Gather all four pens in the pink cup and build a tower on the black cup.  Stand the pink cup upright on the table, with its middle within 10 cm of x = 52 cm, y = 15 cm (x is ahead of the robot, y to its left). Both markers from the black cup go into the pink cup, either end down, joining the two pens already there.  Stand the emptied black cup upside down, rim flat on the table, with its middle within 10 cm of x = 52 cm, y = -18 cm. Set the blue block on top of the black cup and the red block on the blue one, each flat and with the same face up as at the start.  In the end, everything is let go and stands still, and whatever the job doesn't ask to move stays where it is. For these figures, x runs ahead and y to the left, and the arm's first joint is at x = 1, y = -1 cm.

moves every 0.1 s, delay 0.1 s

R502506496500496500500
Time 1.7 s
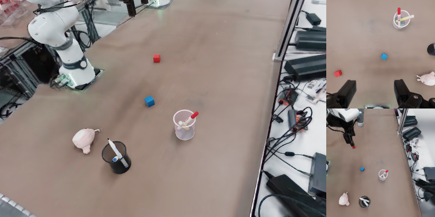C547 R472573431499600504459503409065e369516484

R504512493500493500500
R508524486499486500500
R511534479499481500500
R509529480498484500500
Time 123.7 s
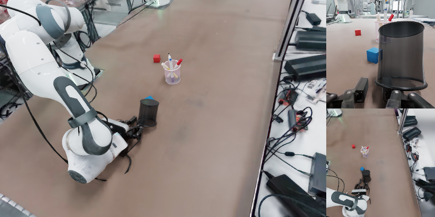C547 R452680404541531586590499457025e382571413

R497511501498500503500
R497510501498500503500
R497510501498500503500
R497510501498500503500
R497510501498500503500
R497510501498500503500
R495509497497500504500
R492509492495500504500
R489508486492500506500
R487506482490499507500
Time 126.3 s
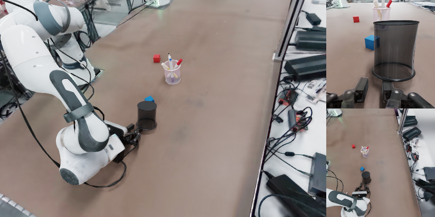C547 R450682393539546580590499457025e382568414

R480494475486499508500
R479492475487499508500
R480479477484499509500
R482465480482499510500e496449528
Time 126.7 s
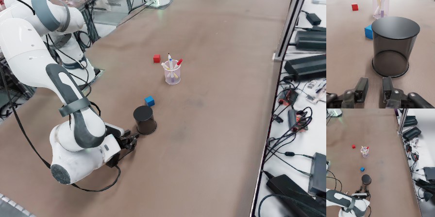C547 R446682385536557574590499457025e381564416

R485458488483499510500e496444533
R488455497484499509500
R490466504489499507500
R490480508493499505500
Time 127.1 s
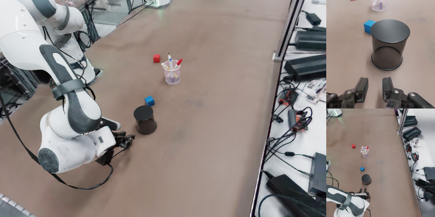C547 R444674378533568566590498457025e380556420

R490492509495499504500
R491499507497499503500
R492499506497499503500
R493497504497498503500
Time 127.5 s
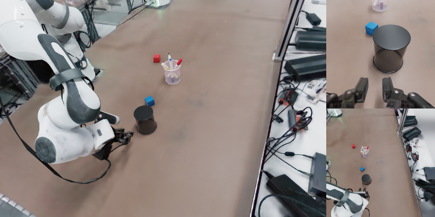C547 R444670379532571563590499457025e380550424

R493496503497498503500
R493495503497498503500
R494495503497499502500
R494495503497499502500
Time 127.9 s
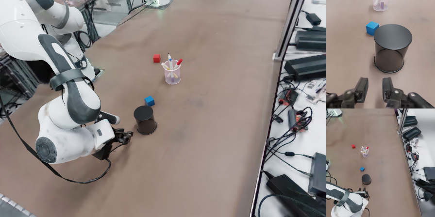C547 R443670379531571563590499457025e380550424

R494495503497499502500
R494495503497499502500
R494495503497499502500
R494495503497499502500
R495494503497499502500
R497495502
R498497502
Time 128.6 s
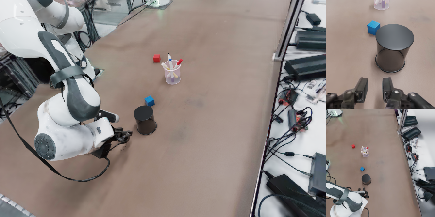C547 R442669380530572562590499457025e380548425

R498499501
hold
hold
hold
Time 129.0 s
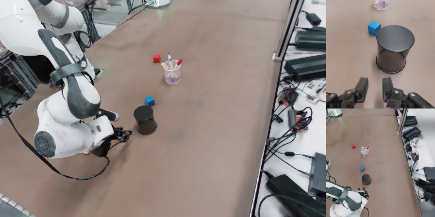C547 R442669380530573562590499457025e380547426

hold
R500490501497502502500
R500479502495504503500
R505467514490508506508
R509458525486512508508
R513461539485514509513
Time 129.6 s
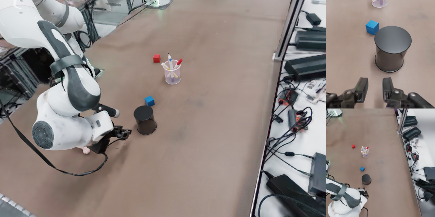C547 R443665380529578556589500454029e380542431

R515466549485514509506
R515474551488513507505
R516483552490513506505
R517489550491513505505
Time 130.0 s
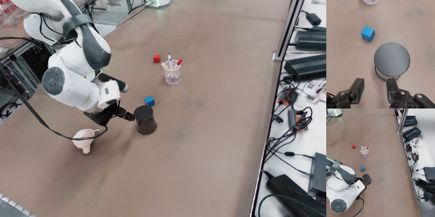C547 R447656391525589539583501445039e380527450

R518493548491513505505
R515494536494511503500
R516495536494510503506
R516496537493511504505
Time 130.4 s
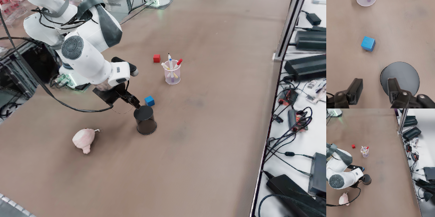C547 R451655404521594528577501437044e379521464

R519497541492512506505
R515497533494509505500
R513499534493509507506
R512503533492510508506
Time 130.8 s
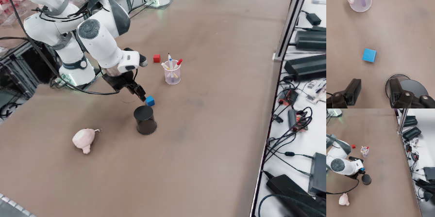C547 R456655415518597519571500429049e378519473

R512505532492511509505
R513511530492510509505
R511513524493509508505
R509514517494509507505
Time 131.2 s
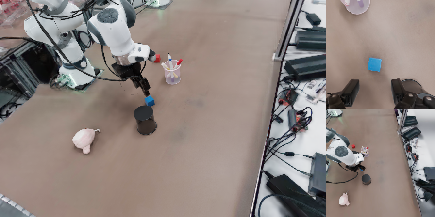C547 R459658425510599509564501423058e378518477

R508514512495508506500
R509512508497506504500
R510514505499505503500
R511515502500504502500
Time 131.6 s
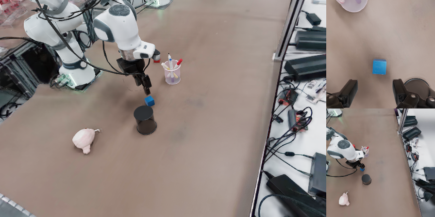C547 R459661429504600502558499419060e379518478

R511516500500504502500
R511516500500503502500
R511516501501503502500
R512516501501503502500
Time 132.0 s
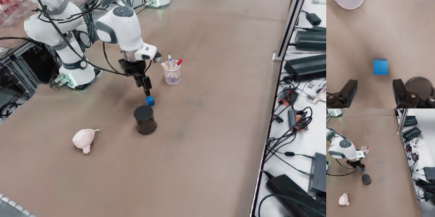C547 R458664430501600499556499417060e381518476

R513512500501503501500
R513509499
R513506498
R513505497
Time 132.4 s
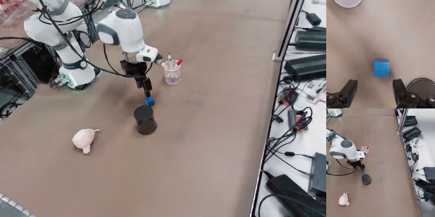C547 R458666431499600499554499416060e382519475

R513504497
R513504497
R513504497
R513504497
R513504497
R511505498
R508505499
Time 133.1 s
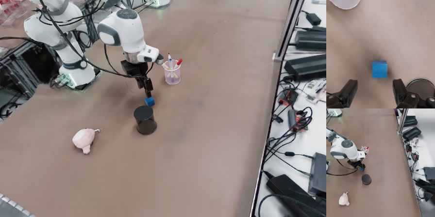C547 R460666430500600499554499416060e383519474

R504504500
hold
hold
hold
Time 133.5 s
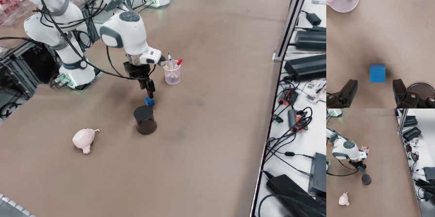C547 R462668430500600500554500416060e385520471

R499498500
R499498500
R498498500
R498499500
R498499500
R498499500
R498499500
R498499500
R498499500
R498499500
R498499500
R499509500
R499519499
R499520500
R502525500501501500500
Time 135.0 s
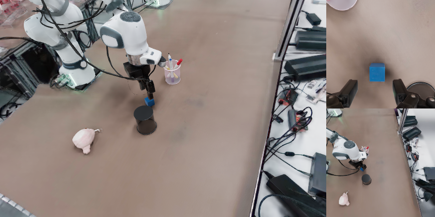C547 R461668430499600499554500416060e385521471

R504525500
R506524500
R507521500
R507518500501501498500
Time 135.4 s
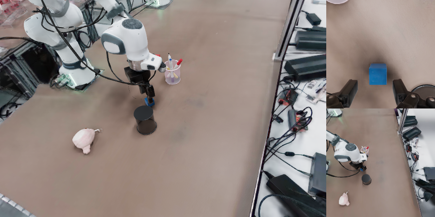C547 R460675430497600500553501415060e388523466

R507513500
R507512500
R507511500
R506512500
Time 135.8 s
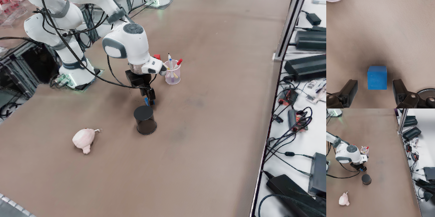C547 R460678430497600500552502415060e390524463

R506512500
R506510500
R506508500
R506505500500500498460
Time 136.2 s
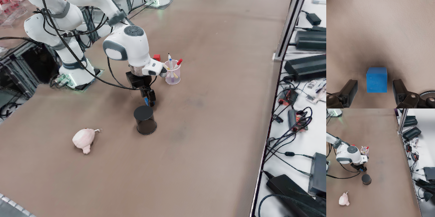C547 R460681430497600500552502415060e391525462

R506504500500500498460
R506503500500500498460
R506503500500500498460
R505503501500500498465
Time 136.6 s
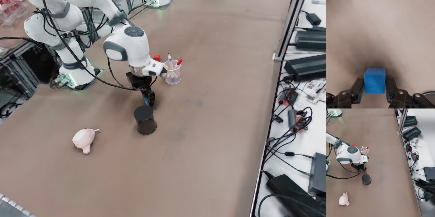C547 R461681429498600500552502415036e391526461

R505503501500500498465
R505503501500500498465
R505503501
R505503501
R505504501
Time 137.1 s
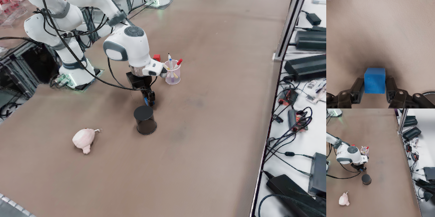C547 R461681429498600500552501415036e391526461

R504503501
R504503501
R504503501
R503503501
R503503501
R503503501
R503504501
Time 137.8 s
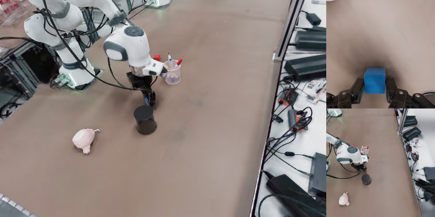C547 R461681429498600500552501415036e391526461

R502504501
R502503501
R502494501
R502484501
R502464500
R501444500
R496427494
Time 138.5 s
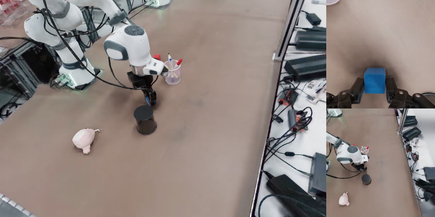C547 R463679429500600500551500414036e390525463

R491417488
R487421474
R485429465
R486449460
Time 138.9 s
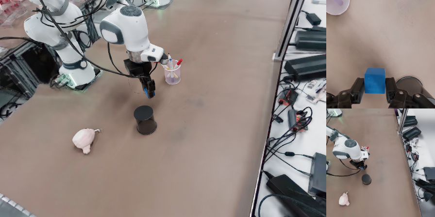C547 R464661424499600499551499414036e384520472

R488465458503498500490
R490478461504498500490
R493487465505498500490
R496493470505498500490
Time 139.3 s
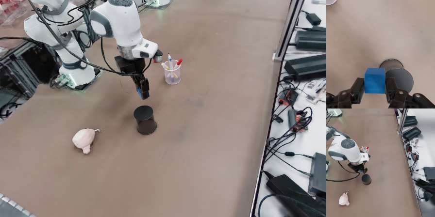C547 R460648409499600496551497414036e380519474

R498497474505498500490
R499499479504497500490
R499499482504497500490
R499499488503497500490
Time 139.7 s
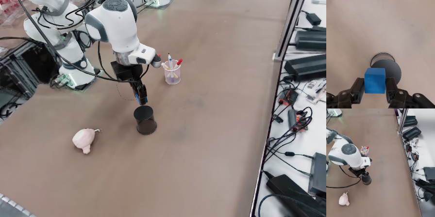C547 R460647400500600498550498413036e381520470

R498498490503497501490
R497498492503497501490
R496497491503496501490
R496497490503496501490
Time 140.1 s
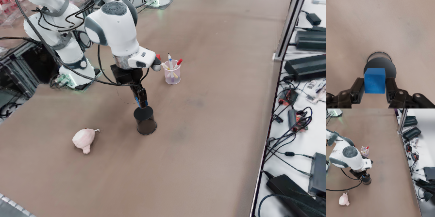C547 R460647397501600498549498413036e381521467

R495497490502496501490
R496498491502497501490
R496498494502497501490
R497498496502497501490
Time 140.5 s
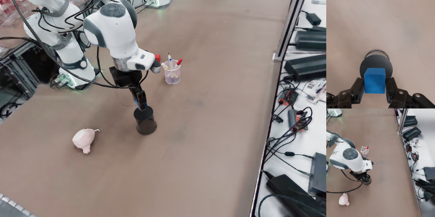C547 R460647394501600498550498413036e382521466

R497497498502496501490
R496497499502496501490
R496497499502496501490
R496497499502496501490
R496497499502497501490
R496497500502497501490
R496497500502497501490
R496497500502497501490
R496497500502497501490
R496497500502497501490
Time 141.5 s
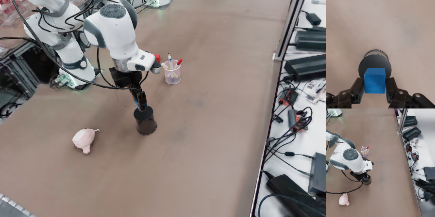C547 R460647393501600499550498413036e382521465

R497497500502497501490
R499498500
R501499501
R502500502
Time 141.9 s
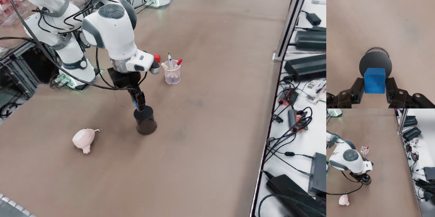C547 R458647393500600499552500414036e382521465

R502500503
R502500503
R502500503
R502500502
R502500502
R501500502
hold
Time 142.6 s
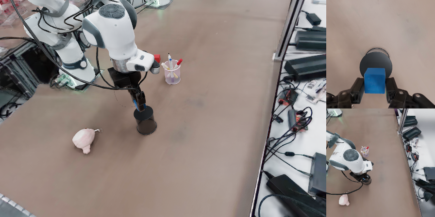C547 R459647393499600500552500415036e382521465

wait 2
R502508503
R503514503
R503515503
R503517502
R504516500
R503515499
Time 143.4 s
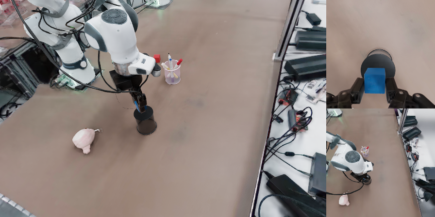C547 R459650394499600502553502415036e383522463

R503513499
R502511499
R501511499
R500511499
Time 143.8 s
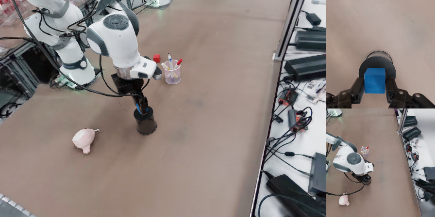C547 R460654395499600503553503415036e384523461

R500511499
R500508499
R500506499497501500490
R499504499497501500520
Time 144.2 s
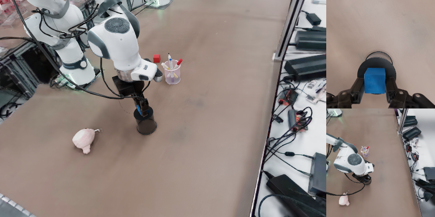C547 R460656395499600503553503415036e384524460

R500503499497501500520
R500502499497502499520
R500502499497502499514
R500502499497502499500
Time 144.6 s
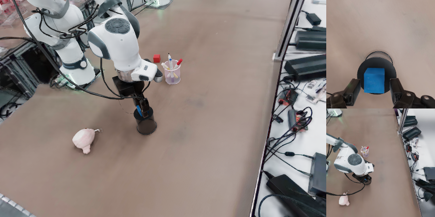C547 R460656394499600503554503416053e385524460

R500502499497502500500
R499502500497502500500
R499502500
R499502501
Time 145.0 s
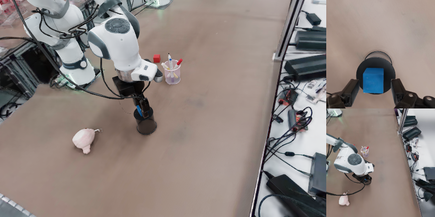C547 R460656394499600502554502416056e385524460

R499502501
R499502501
hold
hold
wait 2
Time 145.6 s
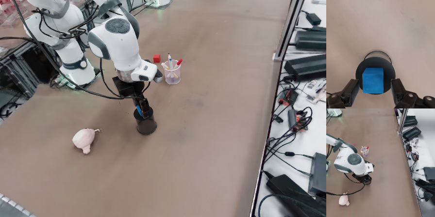C547 R460657394499600501553501415056e385524460

hold
R499498500
R498497499
R498497499
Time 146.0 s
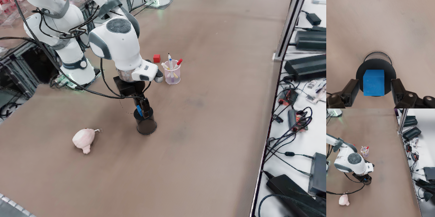C547 R460657395499600501552501415056e385524460

R498497499
R498497499
R499497499
R499497499
R499497499
R499497500
R499497500
R499497500
R499497500
R499497500
R499497500
R499498500
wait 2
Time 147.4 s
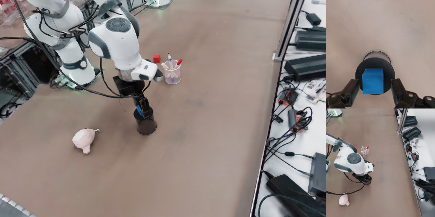C547 R460657394500600500552500415056e385524460

R498501501
R498501501
R498501501
R499501501
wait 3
R500489501
R500478501
R500462509501503500500
R502450517501506500500
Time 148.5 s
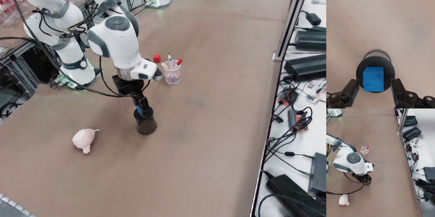C547 R459655394499600499552500414056e384523462

R505460532502508499500
R508475546502510498500
R508493555503510498500
R505503546503508498500
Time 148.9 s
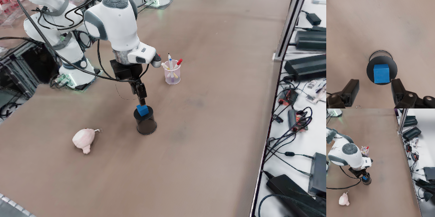C547 R460644398498600498547499412056e381520470

R504507544503508498500
R505507543502509497500
R507507547502510497500
R507504539501508497500
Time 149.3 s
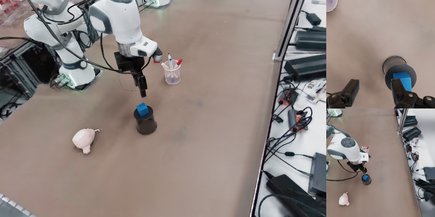C547 R460646413497600499540501408056e379518476

R507504541501508497500
R508504543501509497500
R508506548501510497500
R507504538501508497500
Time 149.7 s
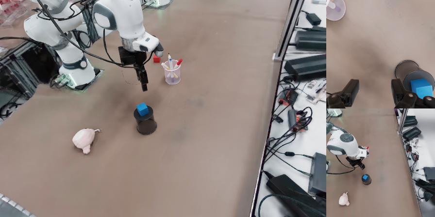C547 R461648425497600499534500406056e377517481

R507504539501508496500
R507505541501508496500
R508506547501509496500
R507504538501508497500
